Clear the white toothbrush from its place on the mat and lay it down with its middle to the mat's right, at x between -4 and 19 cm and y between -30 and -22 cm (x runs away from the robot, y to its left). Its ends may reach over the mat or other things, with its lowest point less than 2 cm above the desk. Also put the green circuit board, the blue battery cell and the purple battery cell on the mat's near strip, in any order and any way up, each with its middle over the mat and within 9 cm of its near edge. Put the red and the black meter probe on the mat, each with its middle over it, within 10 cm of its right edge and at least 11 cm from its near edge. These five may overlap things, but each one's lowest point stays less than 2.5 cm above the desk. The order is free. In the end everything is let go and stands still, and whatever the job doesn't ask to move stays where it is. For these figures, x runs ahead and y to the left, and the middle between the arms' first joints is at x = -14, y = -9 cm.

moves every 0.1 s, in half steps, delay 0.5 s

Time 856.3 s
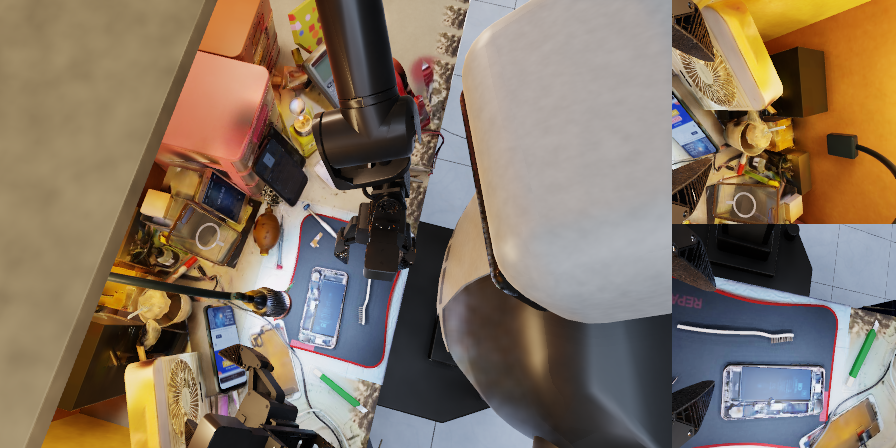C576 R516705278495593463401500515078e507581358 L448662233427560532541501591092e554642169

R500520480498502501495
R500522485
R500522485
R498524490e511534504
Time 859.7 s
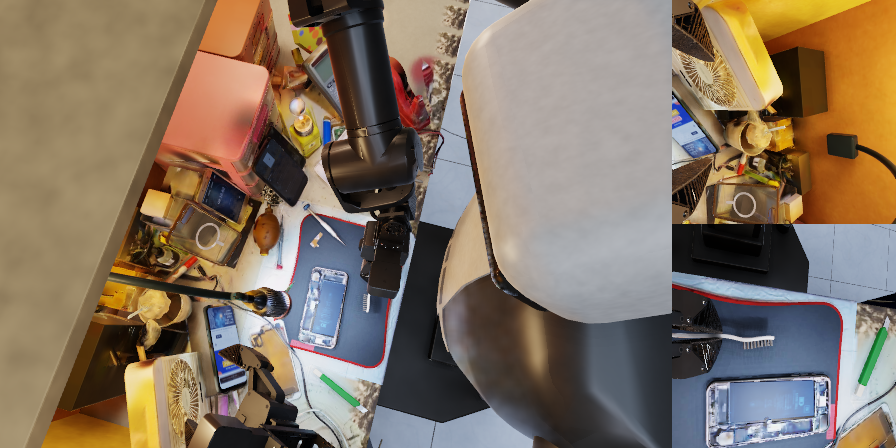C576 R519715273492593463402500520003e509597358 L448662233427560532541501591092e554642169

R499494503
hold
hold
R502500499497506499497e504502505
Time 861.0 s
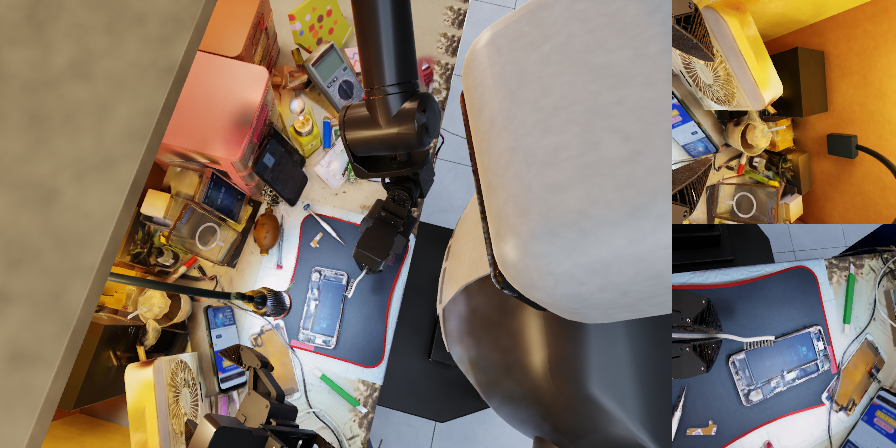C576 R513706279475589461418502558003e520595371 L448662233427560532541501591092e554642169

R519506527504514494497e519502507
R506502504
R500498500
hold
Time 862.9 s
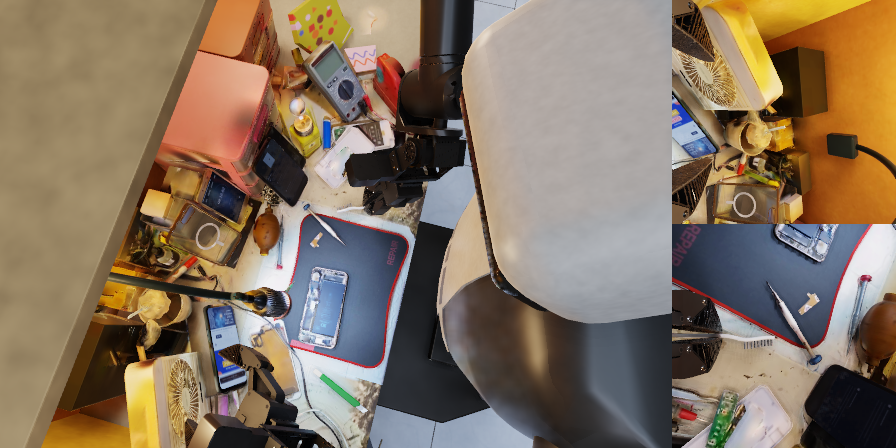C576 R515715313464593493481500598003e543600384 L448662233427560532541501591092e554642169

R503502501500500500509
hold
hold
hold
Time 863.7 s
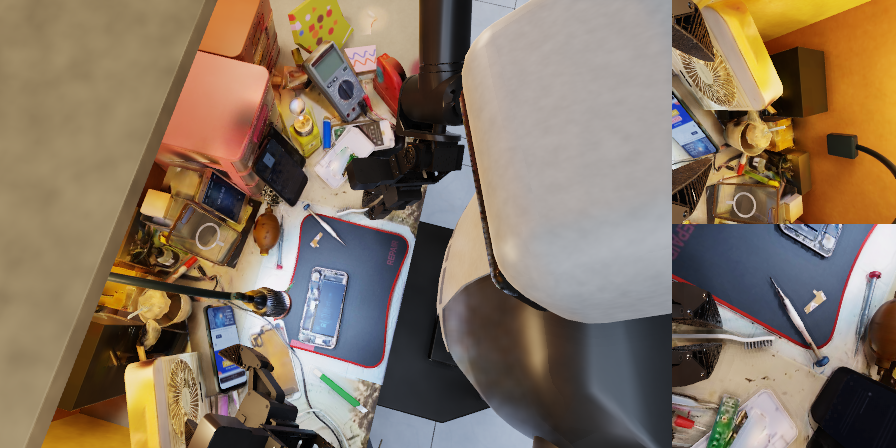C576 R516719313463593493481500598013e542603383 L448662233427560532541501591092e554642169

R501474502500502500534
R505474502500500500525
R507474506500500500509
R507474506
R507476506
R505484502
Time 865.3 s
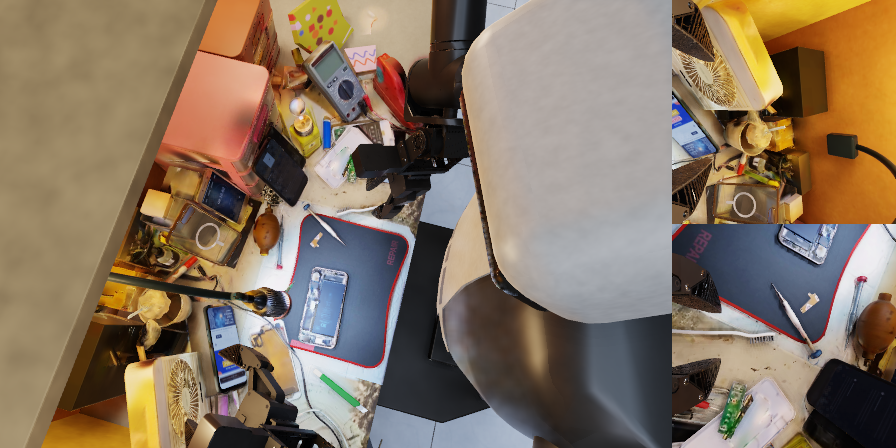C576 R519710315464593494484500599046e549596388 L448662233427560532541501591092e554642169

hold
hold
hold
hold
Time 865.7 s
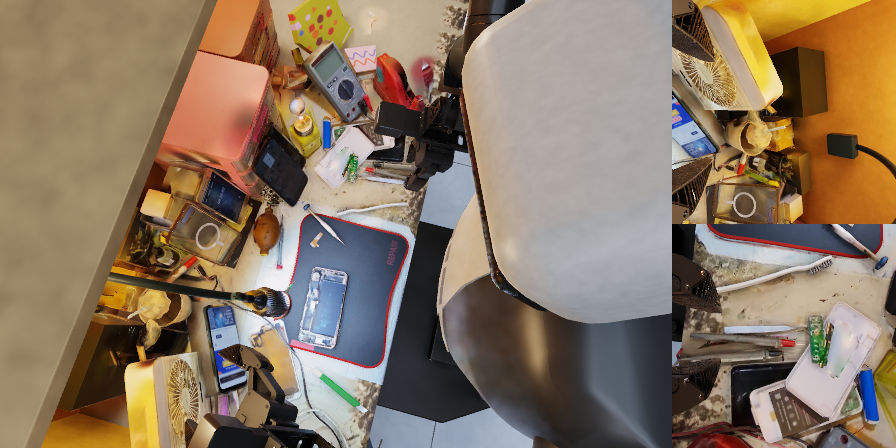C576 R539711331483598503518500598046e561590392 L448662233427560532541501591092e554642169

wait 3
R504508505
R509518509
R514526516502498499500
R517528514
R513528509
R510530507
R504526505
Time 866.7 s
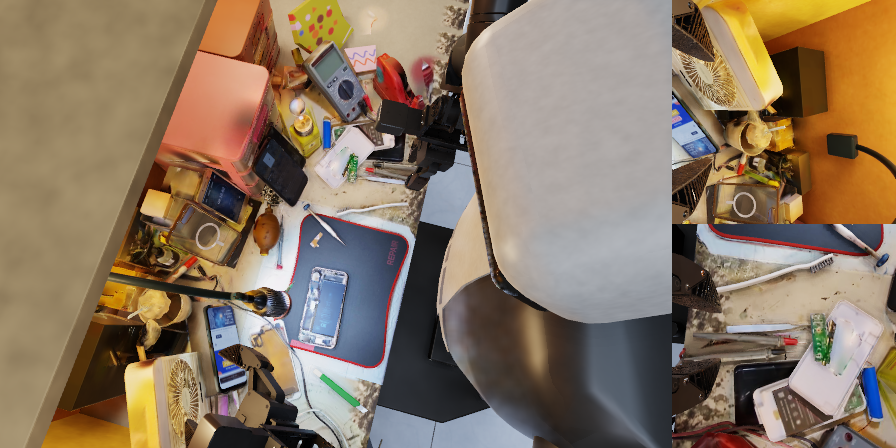C576 R539712331482598503518500598046e562589392 L448662233427560532541501591092e554642169

R505524502
R503514501499498498467
R503506501499498498467
R500502504500500500475
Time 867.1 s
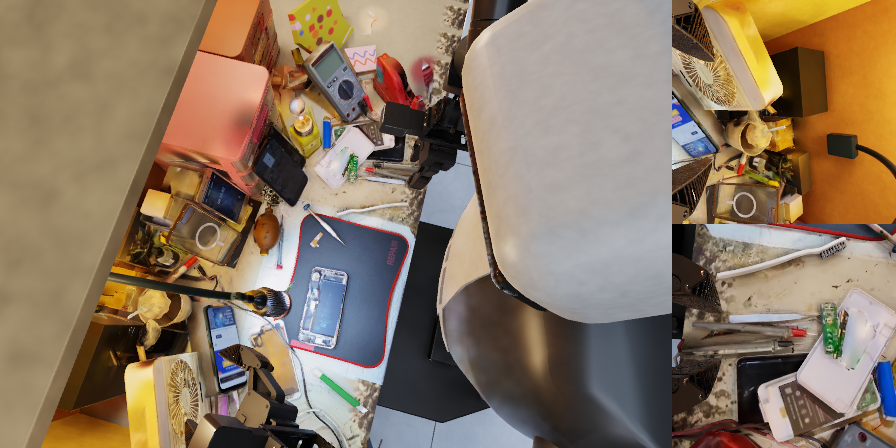C576 R541717333482598503517500598046e561592392 L448662233427560532541501591092e554642169

R502502504502500499490
R502502504502500499492
R502502504502500499492
R502502504500500500492
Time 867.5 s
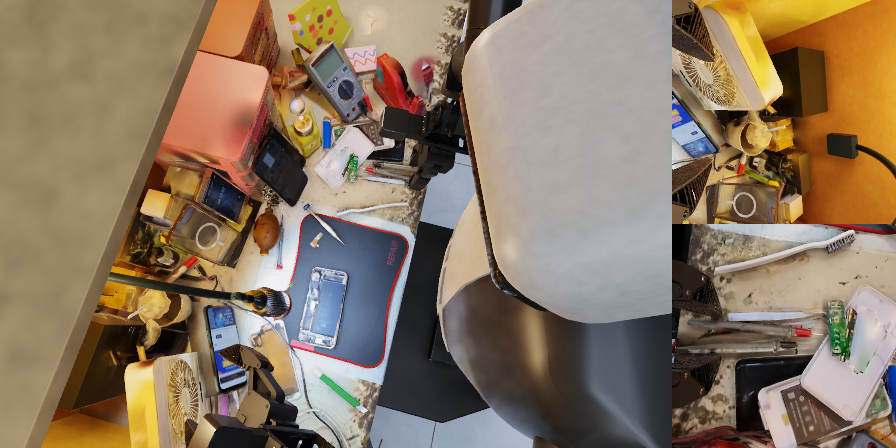C576 R542720333483599502516500599031e559594391 L448662233427560532541501591092e554642169

R505490502
R507480501
R502472495
R497470493
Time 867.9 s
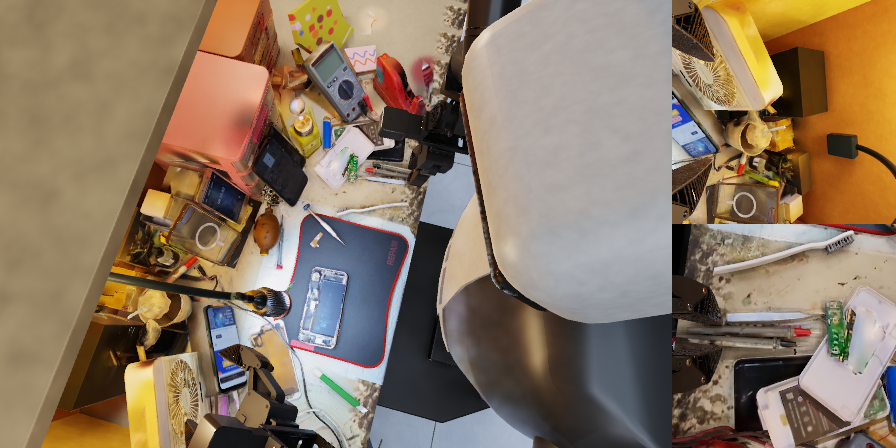C576 R541720333483598502516500599021e559594391 L448662233427560532541501591092e554642169

R491470491
R491470489
R490472487
R491472484
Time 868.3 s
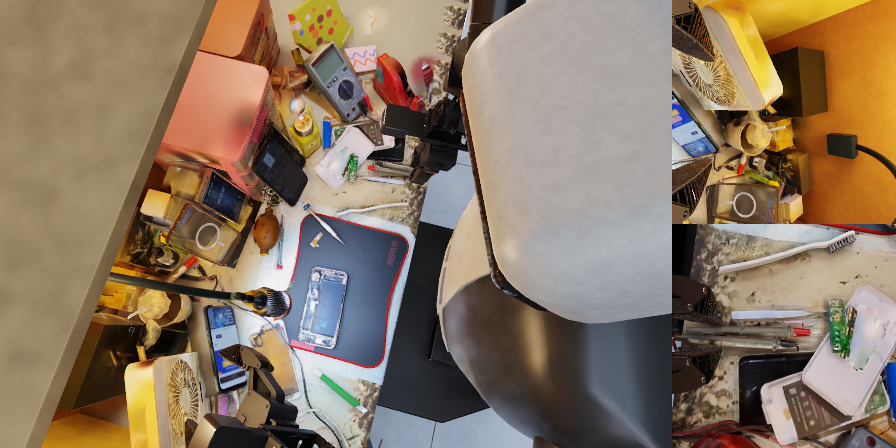C576 R542718333483599503516500599021e561592392 L448662233427560532541501591092e554642169

R495482489
R498494495
hold
hold
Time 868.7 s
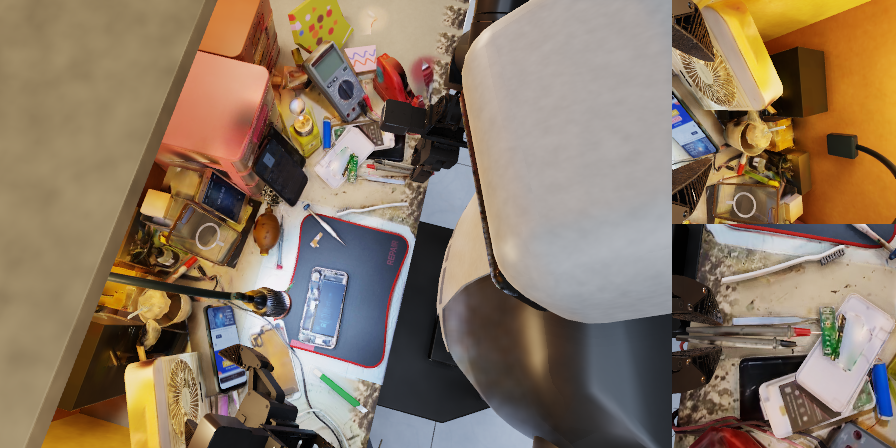C576 R541713332483599503516500599021e564589392 L448662233427560532541501591092e554642169

hold
hold
hold
hold
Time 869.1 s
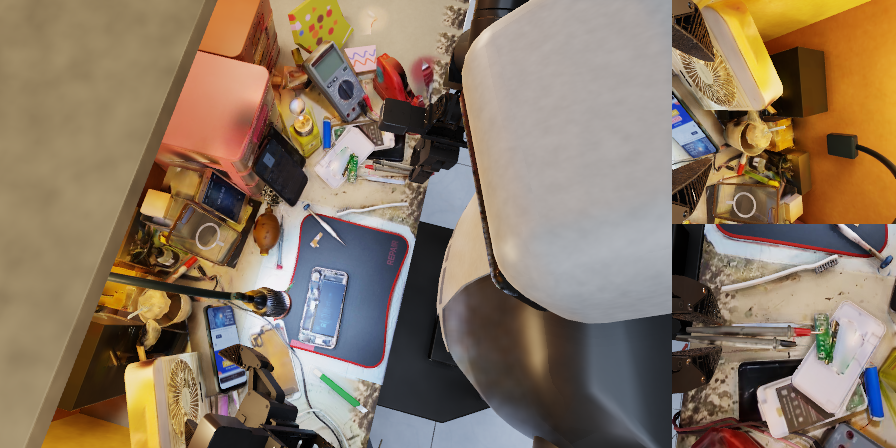C576 R540710331483598503516500599021e563588392 L448662233427560532541501591092e554642169

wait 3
R495500498e488502499
R477502497504498500490e463506495
R453506493507496501490e428514487
R431508479508494503490e403520476
R418508456506494504490e385528460
R413506425502494504490e378536444
R418502399e379542428
R431496378496498502490e389546417
R450492367494498501490e407544413
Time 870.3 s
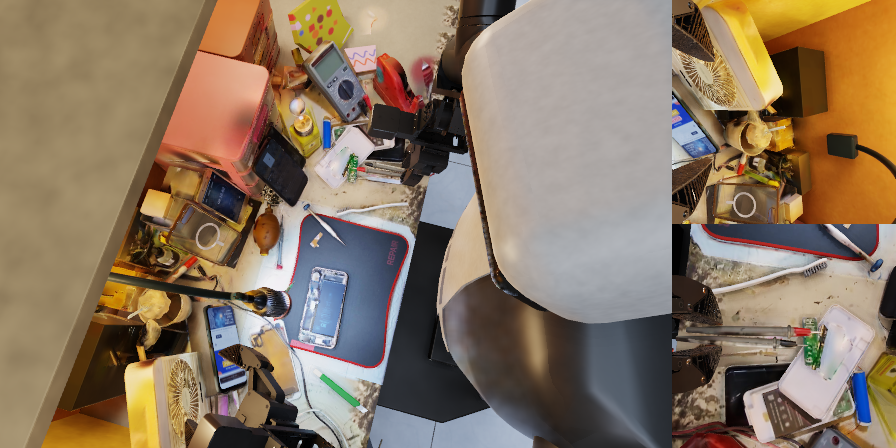C576 R534711329483598506515497599021e554590390 L448662233427560532541501591092e554642169

R469490374493498499490e427540417
R485488395493500499490e449532431
R492490433e472520458
R496498473e490508483
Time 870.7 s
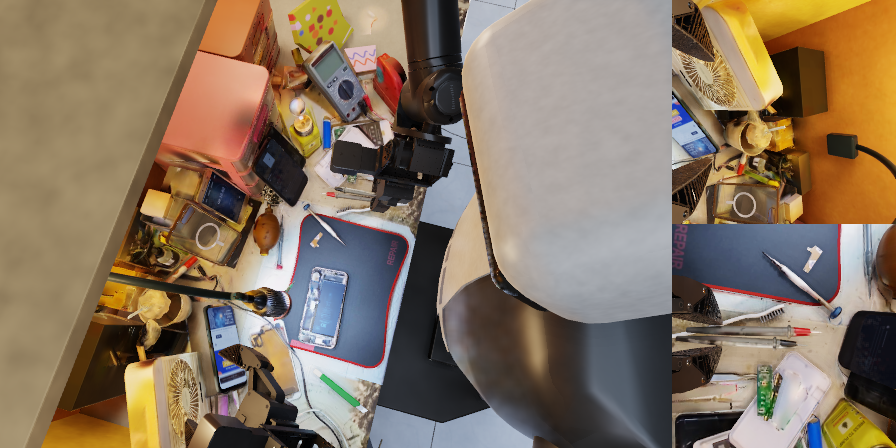C576 R517711310482598507513496599021e529598377 L448662233427560532541501591092e554642169

R498502496
hold
hold
hold
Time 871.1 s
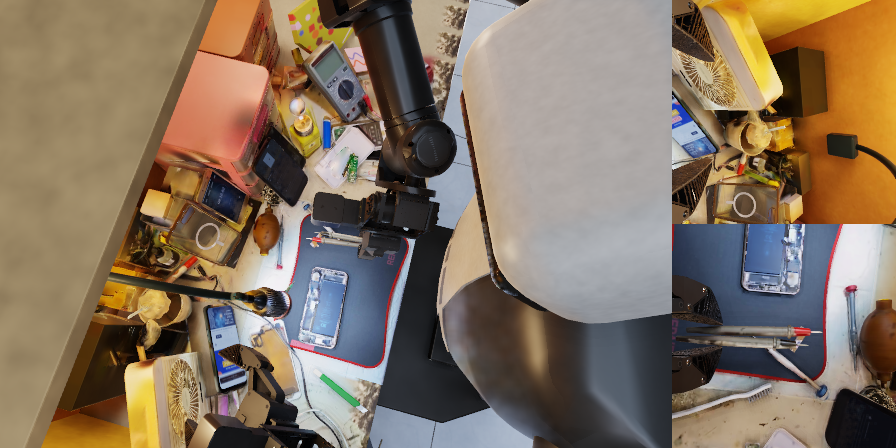C576 R513709291482598503513500599021e517603364 L448662233427560532541501591092e554642169

R497508497
R492516493
R493520490
R492522488
R496522491
R494522492
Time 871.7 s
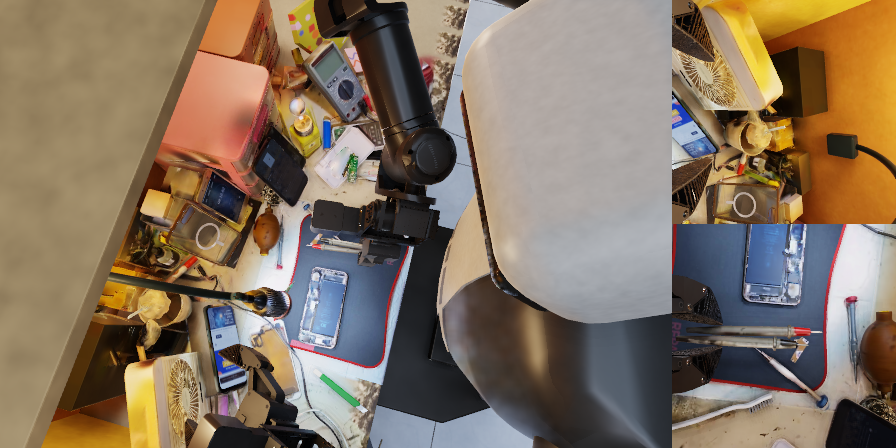C576 R512709289482598503513500599021e515605362 L448662233427560532541501591092e554642169

R498522495
R498524496
R500522500
R501518502
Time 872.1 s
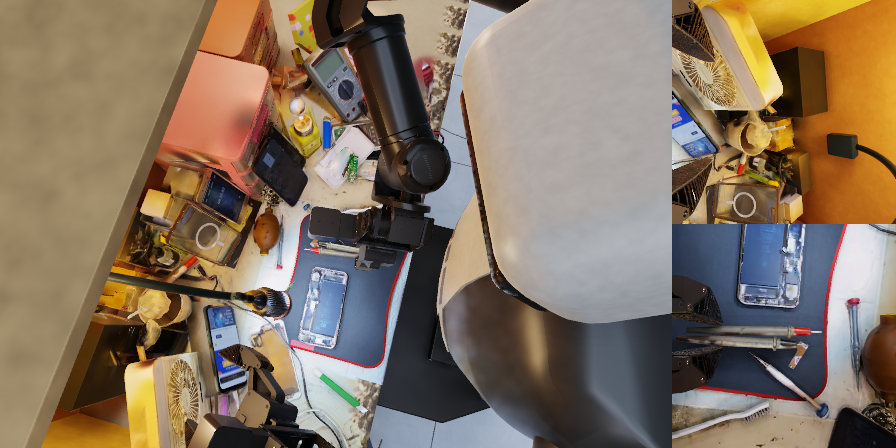C576 R511713287482598503513499599021e515607359 L448662233427560532541501591092e554642169

R502510499499498498514
R501504497499498498510
R498500501500500500507
R496498500
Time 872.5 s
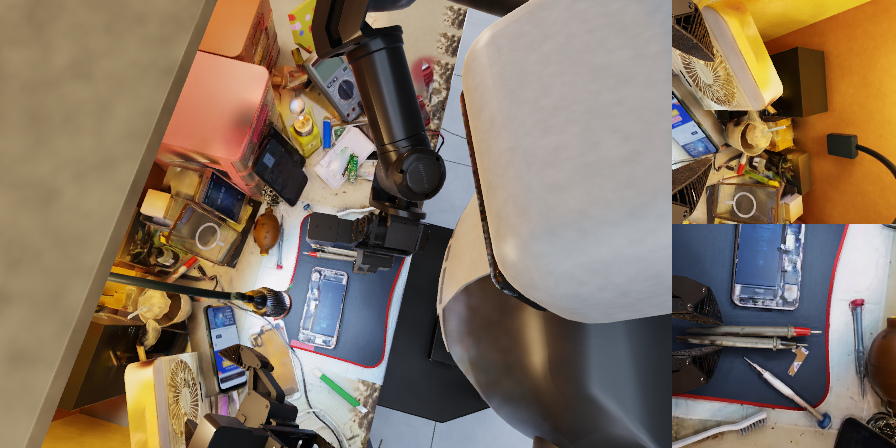C576 R510718286482598503513500599021e515610358 L448662233427560532541501591092e554642169

hold
hold
hold
R500490500
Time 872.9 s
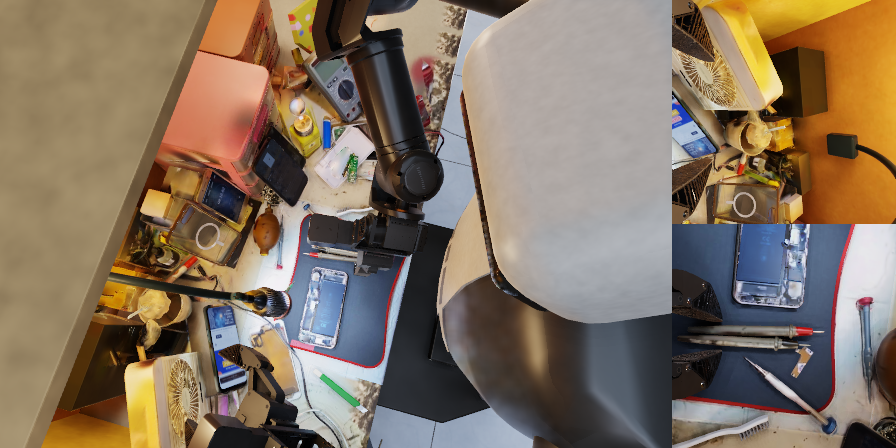C576 R511720286483599502513500599029e515610357 L448662233427560532541501591092e554642169

R500480500
R498474501
R499474503
R499476507
R501478511
R500478513
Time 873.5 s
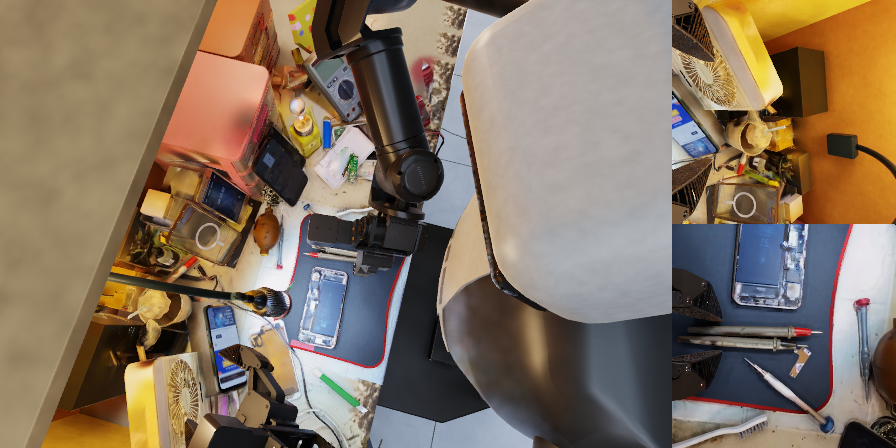C576 R511718286483599502512500599030e515610357 L448662233427560532541501591092e554642169

R501478513
R500486509
R502494504
R502500504
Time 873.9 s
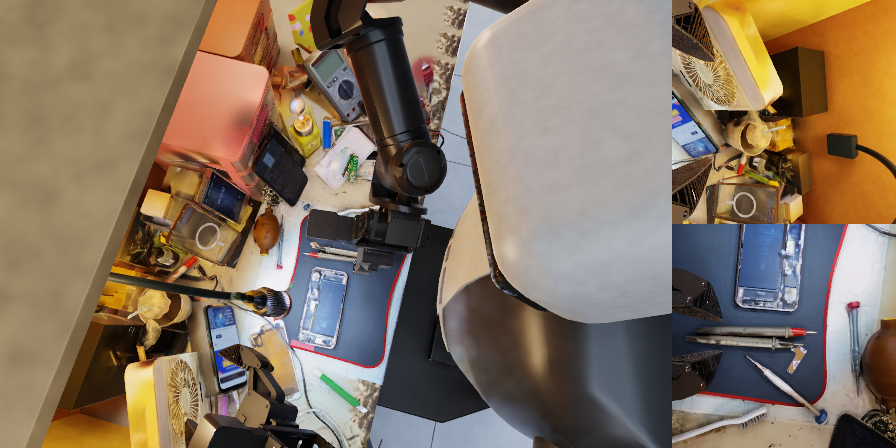C576 R510713287483598502513500599030e515607359 L448662233427560532541501591092e554642169

hold
hold
R496500500499498503500e501498502
R480498496494494507500e500492504
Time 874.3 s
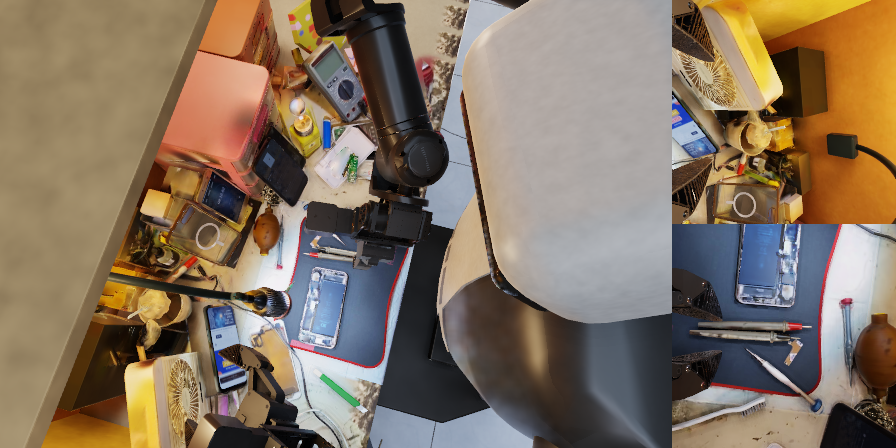C576 R510710288483598502513500599030e515604362 L448662233427560532541501591092e554642169

R463496491491486515500e501484511
R442492489488478523500e500476513
R436486485486470526500e501468517
R433480489485464529500e504460523
R439478491485456529500e505454524
R450478496487450530500e507450525
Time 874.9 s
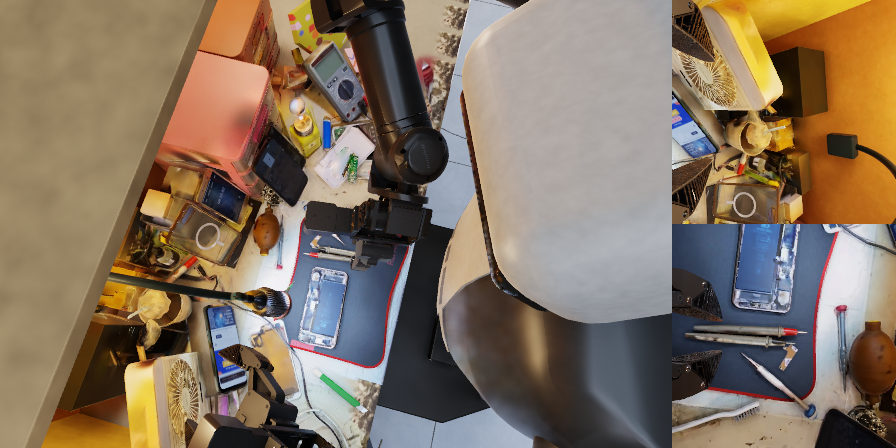C576 R508709287479598498509504600030e515603363 L448662233427560532541501591092e554642169

R468478506493444527500e509448524
R491486519498440521500e513446525
R503492536503438516500e516444526
R518504558508438514500e520444524
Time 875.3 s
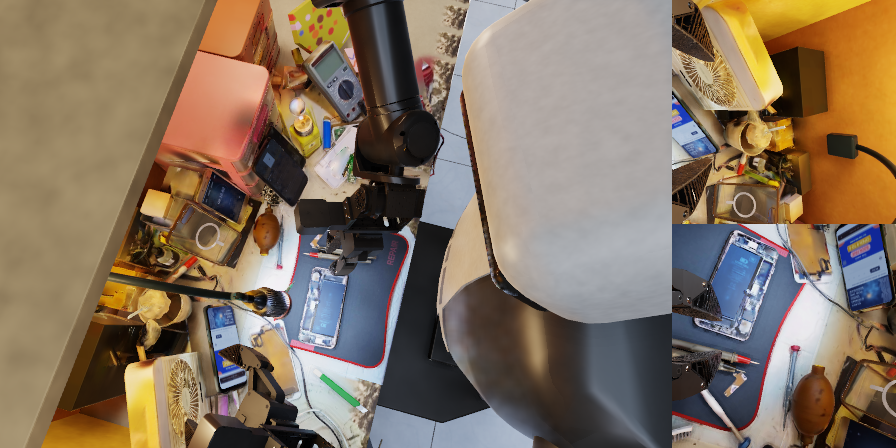C576 R495705282463590479482515597030e516596366 L448662233427560532541501591092e554642169

R530514581514440507500e522446523
R541522604522442501500e525448521
R539522623525448497500e527452521
R539522634528454494500e526456519
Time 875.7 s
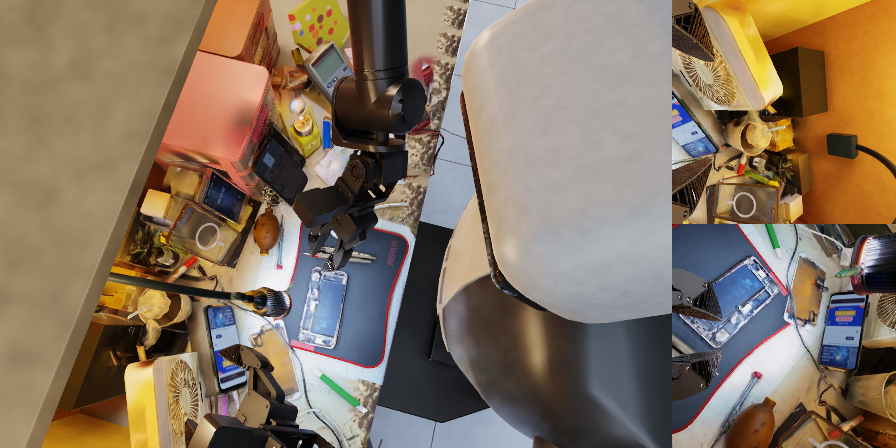C576 R491701282463581456439515578030e518586371 L448662233427560532541501591092e554642169

R535520640530462493500e525462517
R530514633529468491500e524466513
R524508625526476490500e523472512
R518502606523482492500e519478509
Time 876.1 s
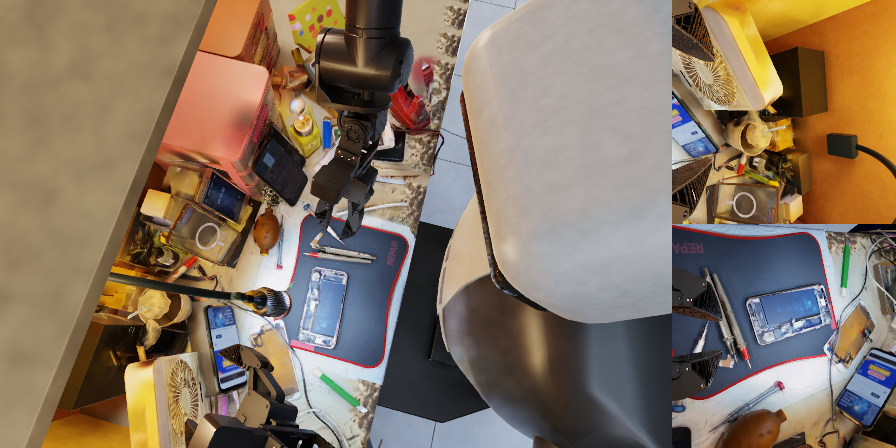C576 R500704298482585451410506543030e522575375 L448662233427560532541501591092e554642169

R513500582517488494500e514484507
R506500548510494498500e508490503
R503500521e503496501
R502500505
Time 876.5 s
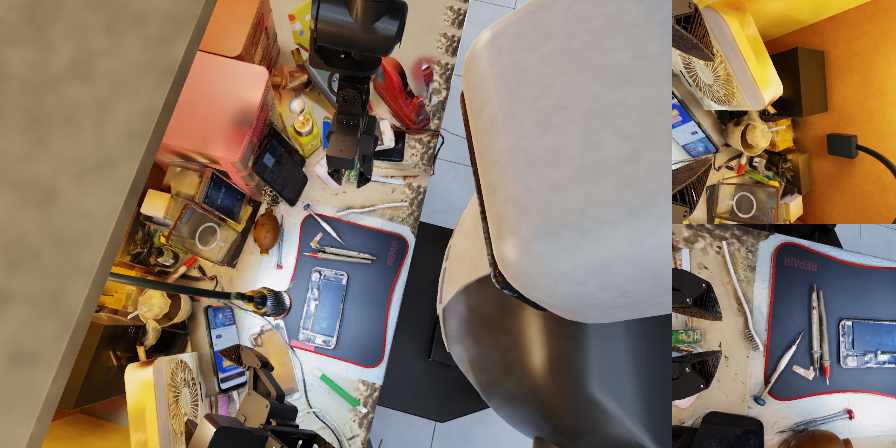C576 R508708325500594467402506518030e527568379 L448662233427560532541501591092e554642169

hold
hold
hold
hold
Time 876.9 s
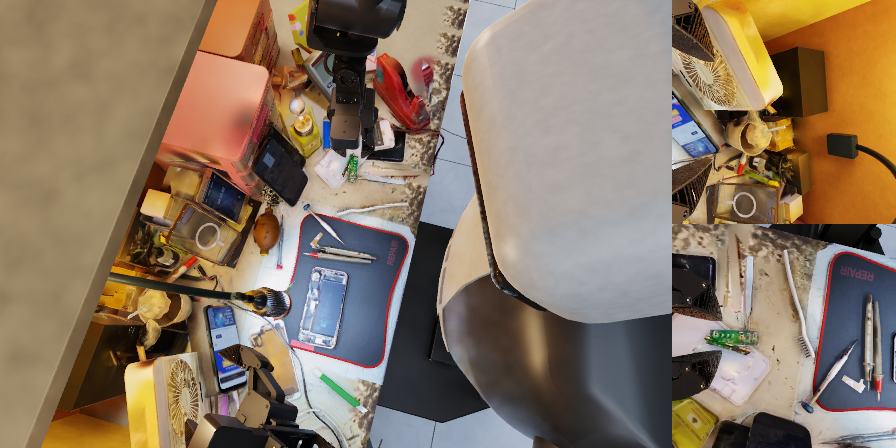C576 R510708339505597477401508511030e529565380 L448662233427560532541501591092e554642169

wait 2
R500508504502500499495
R498516510500500500495
R496522511
R497522512
R499524507
R498524505
R498524501
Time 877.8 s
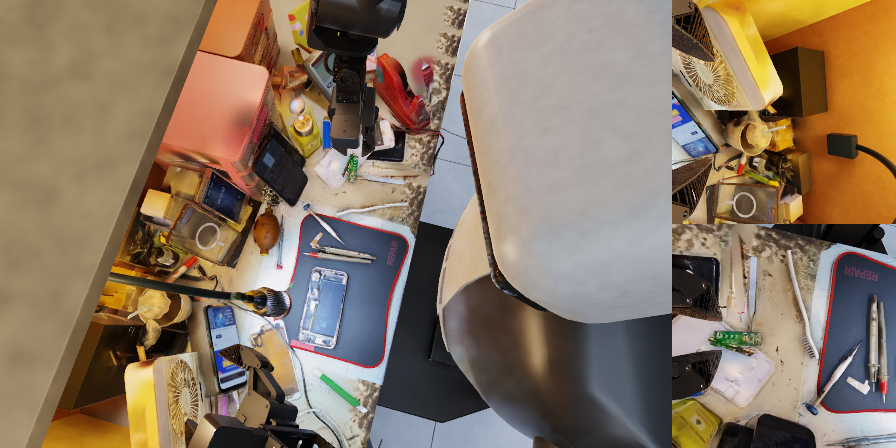C576 R510709340506597478401508511028e529565380 L448662233427560532541501591092e554642169

R497522499
R497516497
R497512497
R495506498
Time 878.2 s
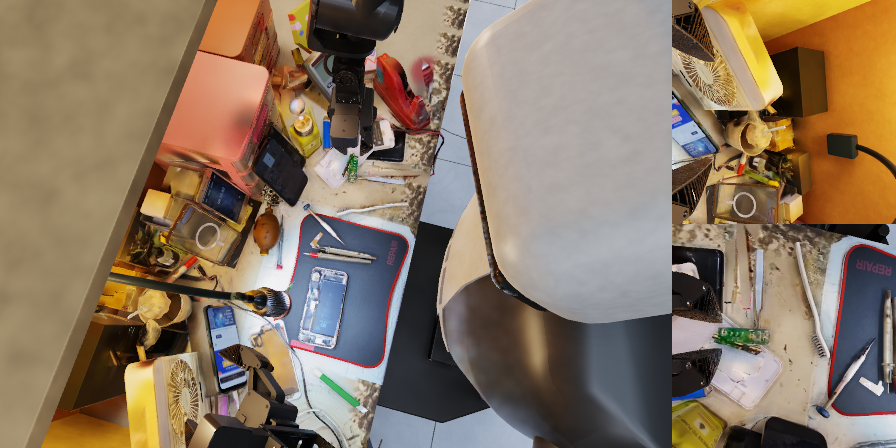C576 R510713342506597478401508511026e529569380 L448662233427560532541501591092e554642169

R496506502
R495504504
R495504504
R497504503
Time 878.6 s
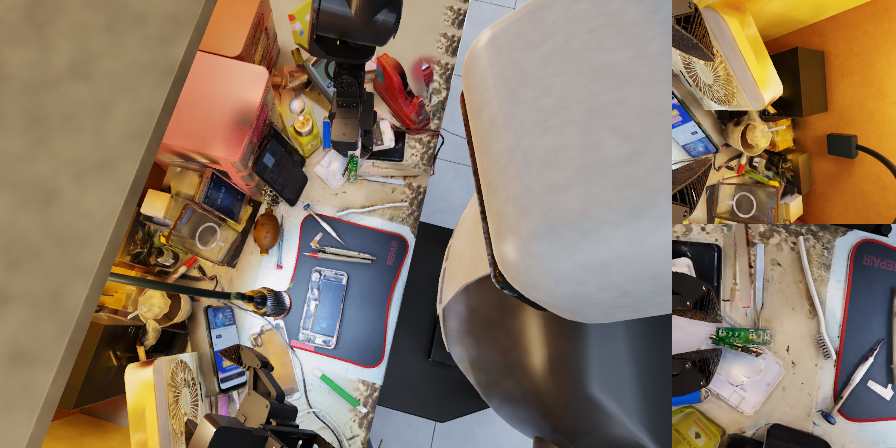C576 R510717342506597477401508511025e528572380 L448662233427560532541501591092e554642169

R497504503
R498504505502500499489
R498504505502500499489
R500504504502500499492
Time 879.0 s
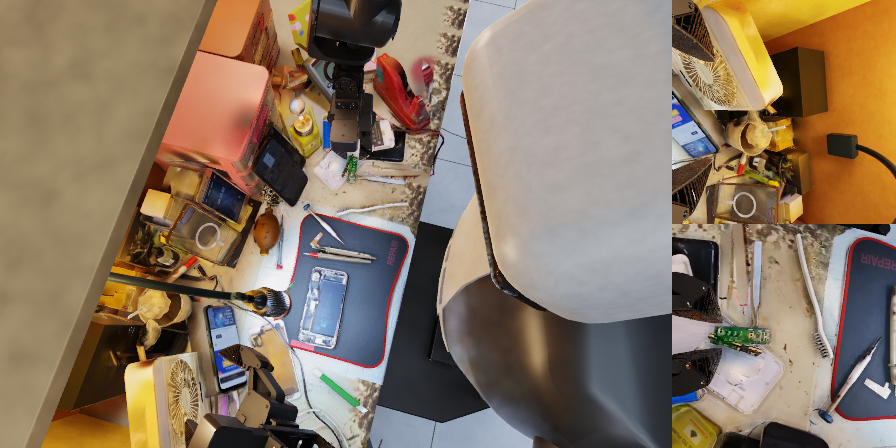C576 R510717342506597477401508511025e527572380 L448662233427560532541501591092e554642169

R502504504502500499495
R502504504502500499495
R502504504502500499495
R502492504502500499505
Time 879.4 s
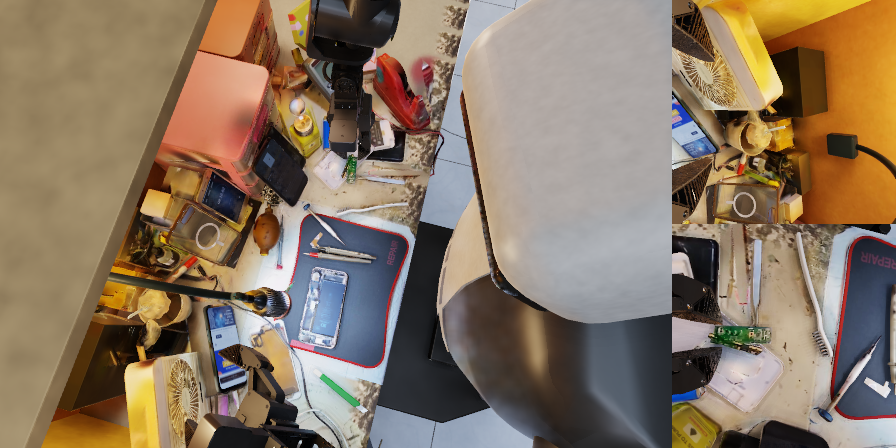C576 R509717342505597477401508510021e527572379 L448662233427560532541501591092e554642169

R502480504
R502472499
R500472496
R500474491
R501474488
R502474486
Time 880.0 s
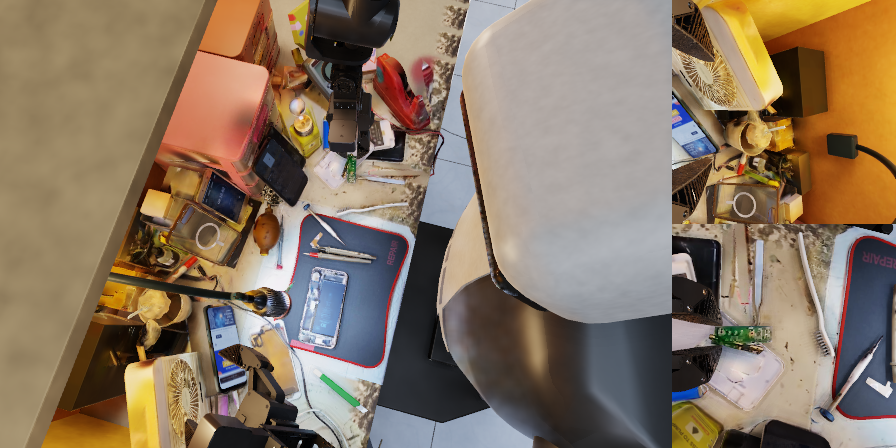C576 R509716342506597478401509510020e527572379 L448662233427560532541501591092e554642169

R504474485
R500484491
R498494496
hold
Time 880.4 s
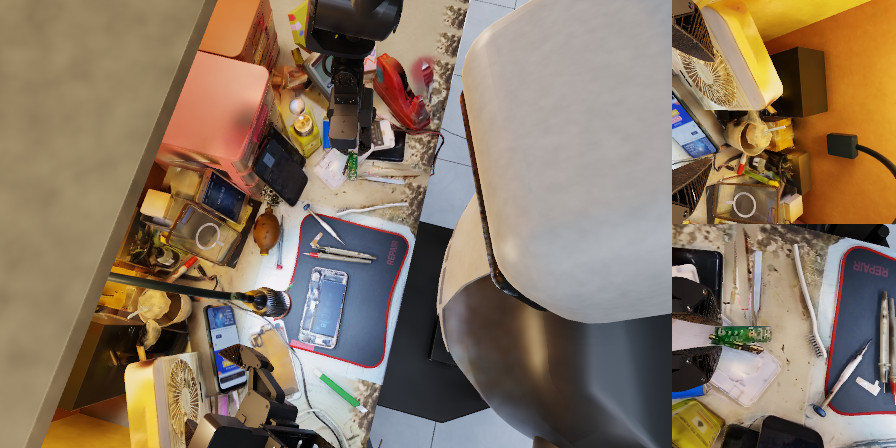C576 R510711341506597478401509510020e528567380 L448662233427560532541501591092e554642169

hold
hold
R496504486499500503500e495506498
R487514453498502505500e480520489
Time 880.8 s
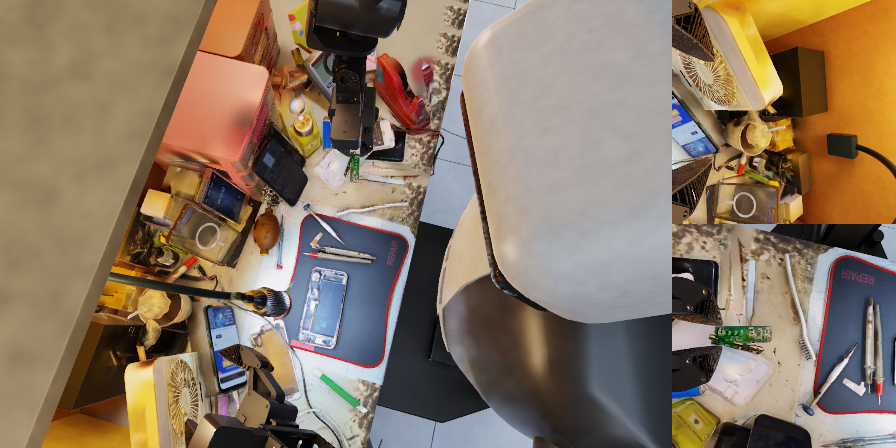C576 R510707339506597478401509510020e529564379 L448662233427560532541501591092e554642169

R484522402495502509500e458540475
R490526353492502510500e441558463
R512522319490500507500e437576454
R534512304487498506500e443588447
R550496301485498505500e453590445
R561484325485498500500e464584446
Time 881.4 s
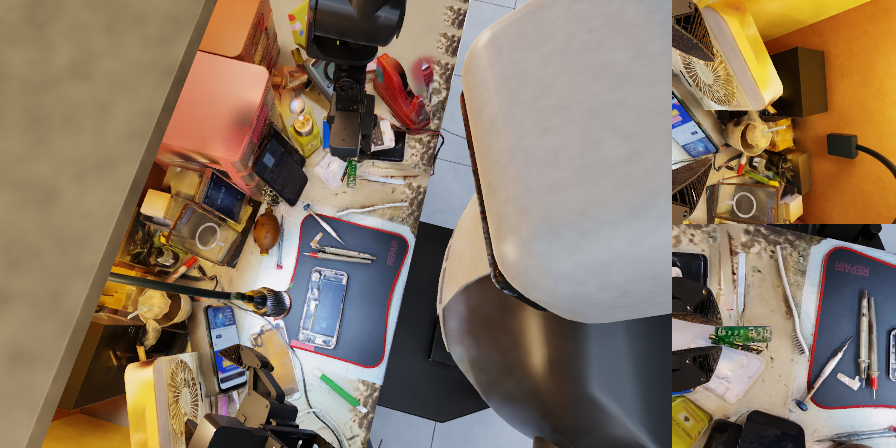C576 R508709334502598478401505512020e526567378 L448662233427560532541501591092e554642169

R554478359487496500500e477570455
R534482412491496500500e487544471
R516490458e494520487
R501498488
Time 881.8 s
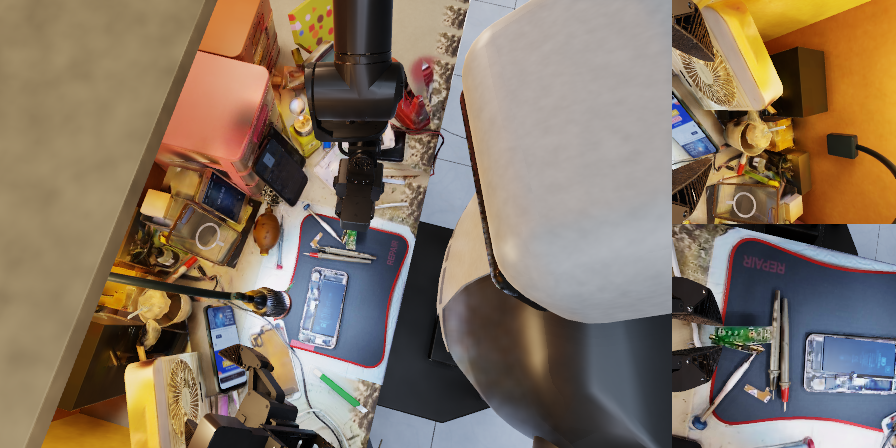C576 R510712300495596473401499514020e515581369 L448662233427560532541501591092e554642169

hold
hold
hold
hold
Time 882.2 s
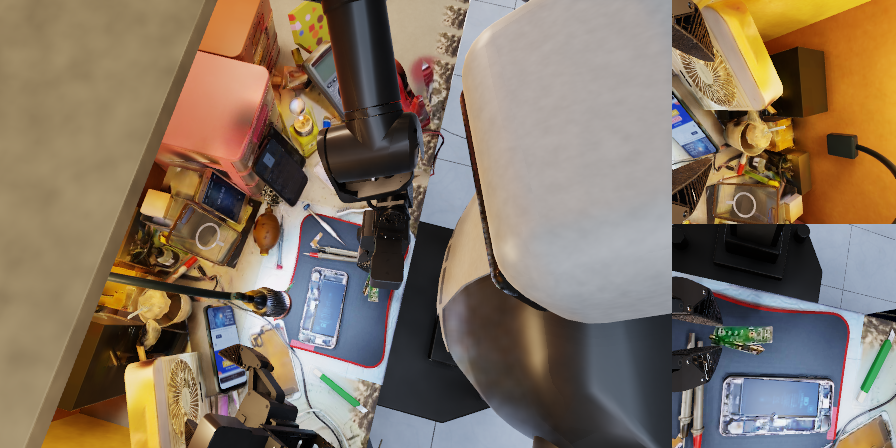C576 R519709277496594467401500512020e511593361 L448662233427560532541501591092e554642169

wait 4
R500508496
R502516490
R503520488
R503520488
R502522490
R503522492
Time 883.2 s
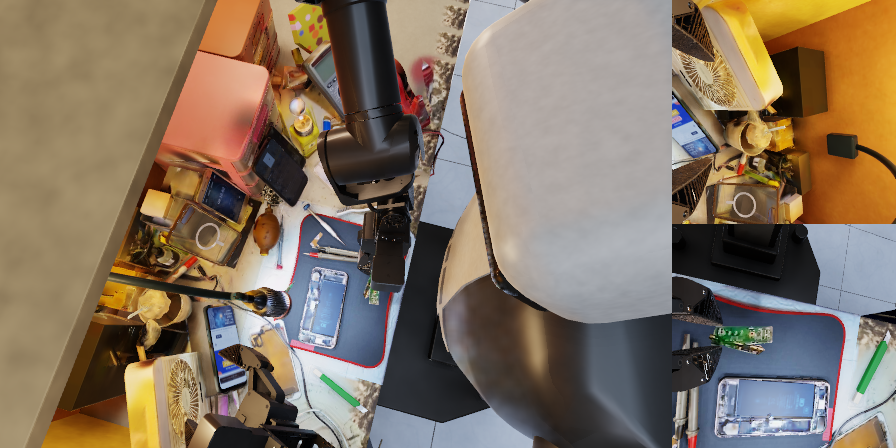C576 R519709276496594466401500512020e510594361 L448662233427560532541501591092e554642169

R503524497
R504524500
R505522502
R505518502
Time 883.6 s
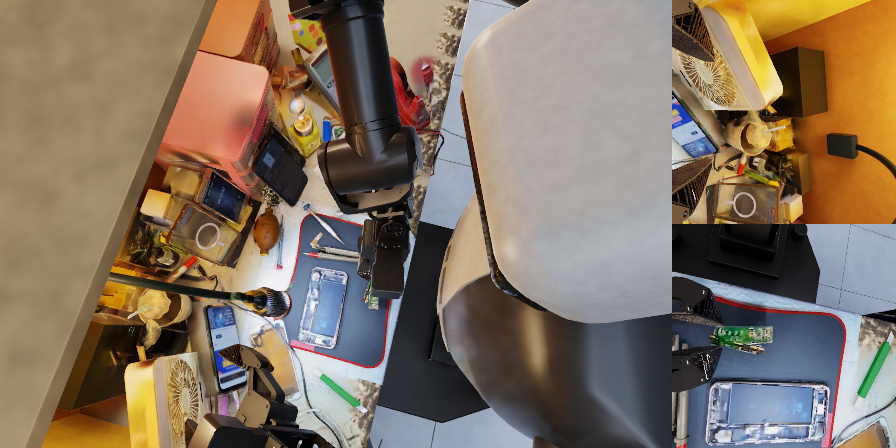C576 R519713274496594466401500512020e510597358 L448662233427560532541501591092e554642169

R505510502500500500514
R505504502500500500512
R505502502499500498509
hold
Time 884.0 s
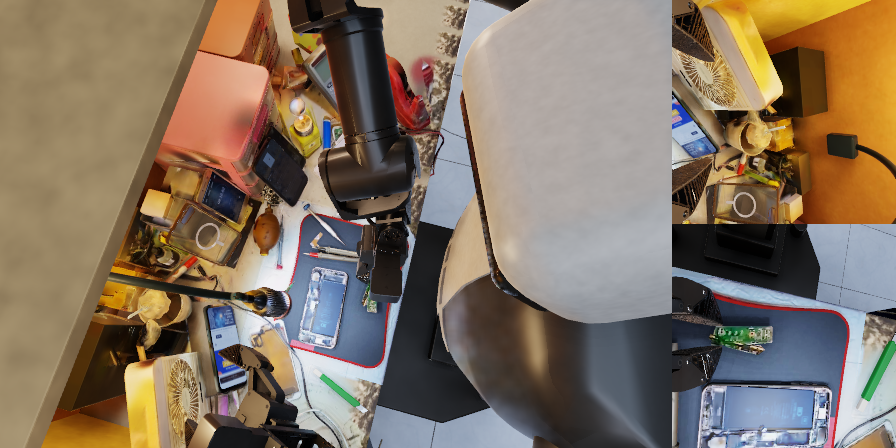C576 R519718273495594466401499512020e510600357 L448662233427560532541501591092e554642169

R503500503
hold
hold
R501490502
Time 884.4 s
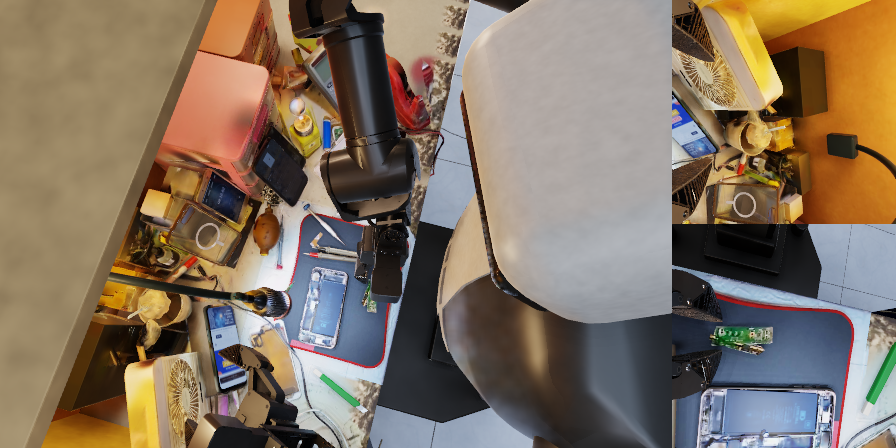C576 R519719273495594466401499512029e510601356 L448662233427560532541501591092e554642169

R500480500
R497474499501500502493
R496472500501500502493
R496474502500500500495
R494476505e507486516
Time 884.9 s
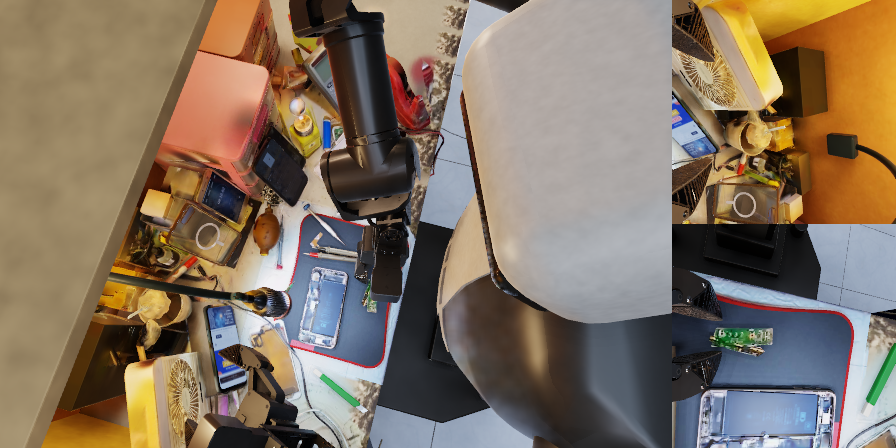C576 R520719273496594466401500512030e510601357 L448662233427560532541501591092e554642169

R493476508e508486518
R494476507
R495484504
R498494501
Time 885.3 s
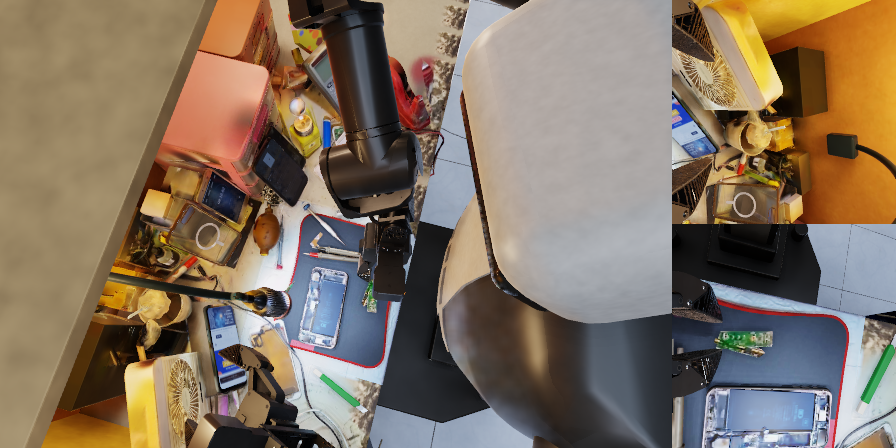C576 R520715273496594467401500512026e510598358 L448662233427560532541501591092e554642169

hold
hold
R493502514501500502500e502494505
R477508557507496506500e509476520
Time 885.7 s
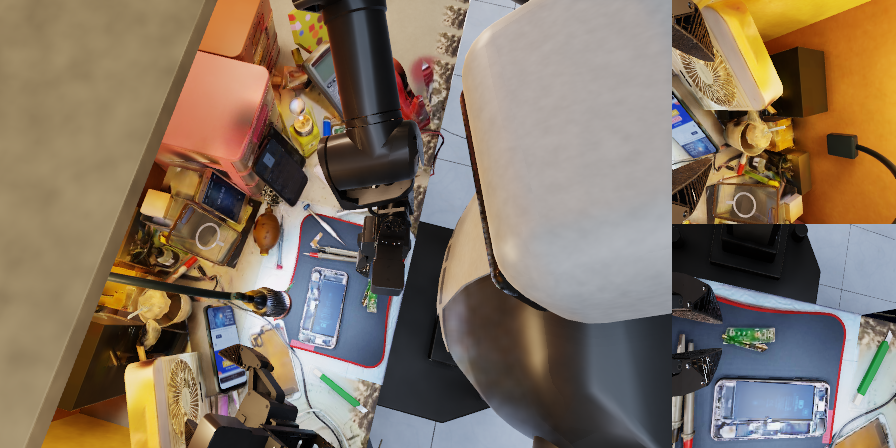C576 R519710275496594467401500512025e511595360 L448662233427560532541501591092e554642169

R461516612517494508500e519454537
R447514663524494509500e530436550
R445506697529494511500e542422558
R452494718533494509500e556416560
R469480716531496506500e567420560
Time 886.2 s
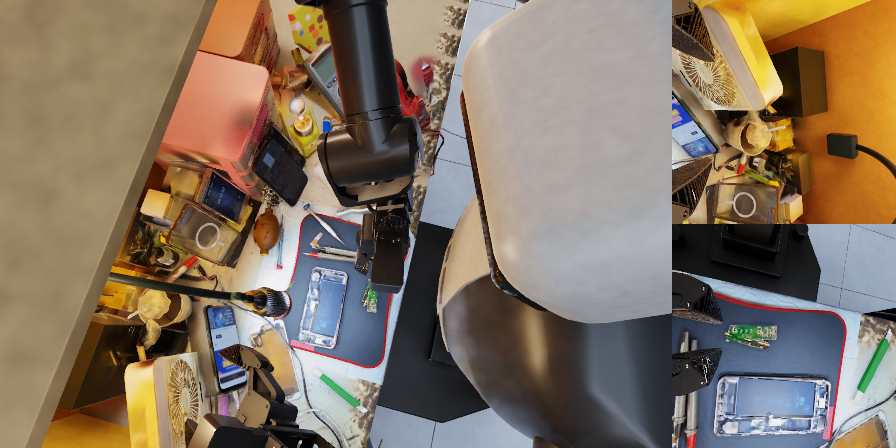C576 R518710278495594467401499512025e512593362 L448662233427560532541501591092e554642169

R481470704528498505500e575426554
R497468677524500500500e575440545
R510470643519502498500e569456536
R512476602515502500500e556470525
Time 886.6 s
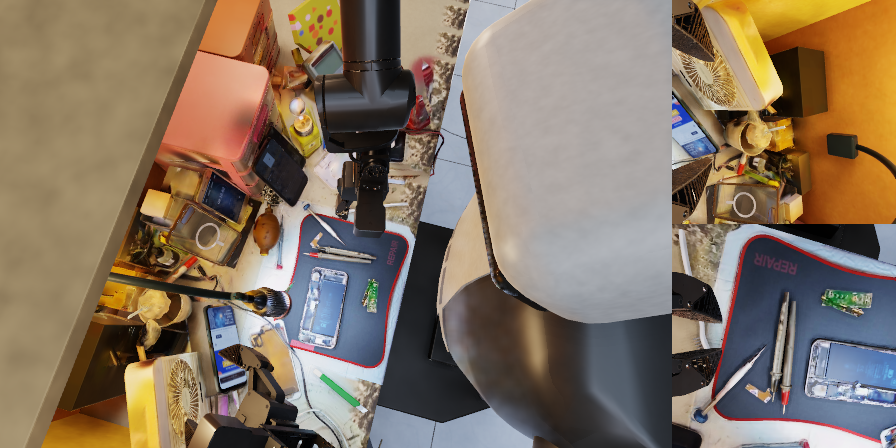C576 R508712311490598483401491505025e519581372 L448662233427560532541501591092e554642169

R510484559509500500500e533484514
R505494520e513492505
R502498504
hold
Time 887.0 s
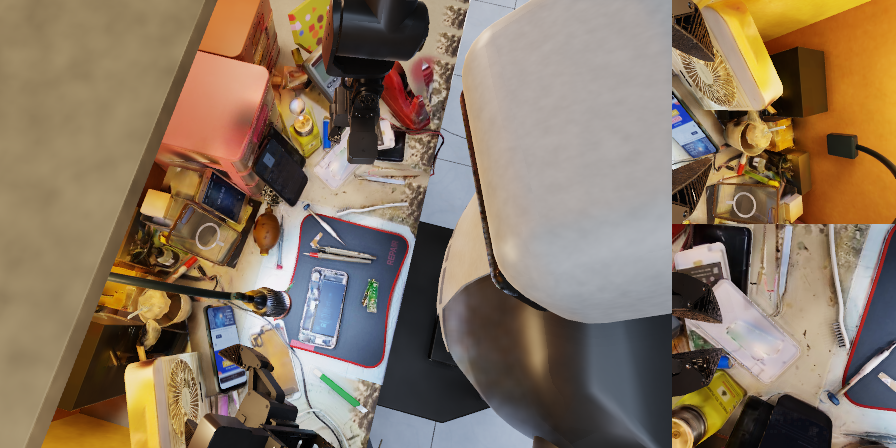C576 R505707350489599502401489501025e532568382 L448662233427560532541501591092e554642169

hold
hold
hold
R492508502
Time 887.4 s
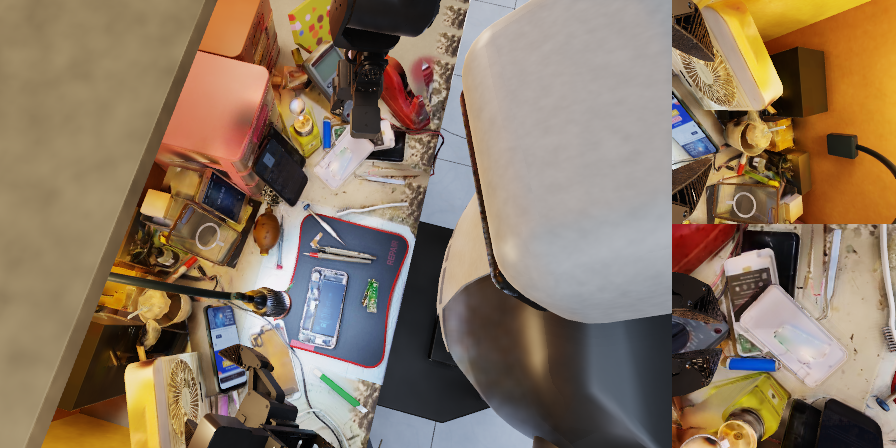C576 R507704361489599507401489500025e539564385 L448662233427560532541501591092e554642169

R482514504
R475516507
R474516505
R476516505
R476516505
R476516505
R476518505
